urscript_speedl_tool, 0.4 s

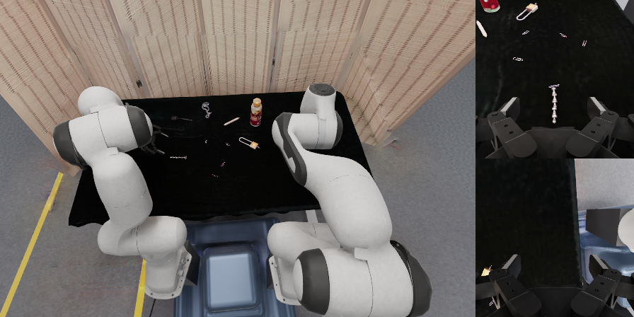R 230 843 509, 2 100 -5, -5 -5 -100, 85. L -345 1018 681, 71 71 -3, -4 -1 -100, 85. Camera 1131, 0 86 51, 100 0 0

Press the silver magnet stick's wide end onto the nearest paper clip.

speedl(in_tool([0.000, 0.000, 0.000, 0.00, 0.00, 0.00]), a=5) # right
rq_move(0) # right
speedl(in_tool([-0.002, 0.000, 0.001, 0.00, 0.00, 0.00]), a=5) # left
rq_move(0) # left
